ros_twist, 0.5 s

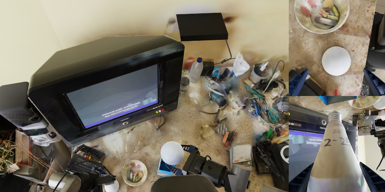R 310 -70 285, 52 74 -42, -82 57 -1, 87. L 234 249 76, 8 -46 -88, -98 -18 0, 101. Camera 59 56 1270, 49 -2 -87, -6 -100 -1

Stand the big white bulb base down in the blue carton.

right_twist: {linear: {x: 0.000, y: 0.002, z: -0.059}, angular: {x: 0.00, y: 0.00, z: 0.00}}
right_gripper: {position: 0.069}
left_twist: {linear: {x: 0.000, y: 0.000, z: 0.000}, angular: {x: 0.00, y: 0.00, z: 0.00}}
left_gripper: {position: 0.101}
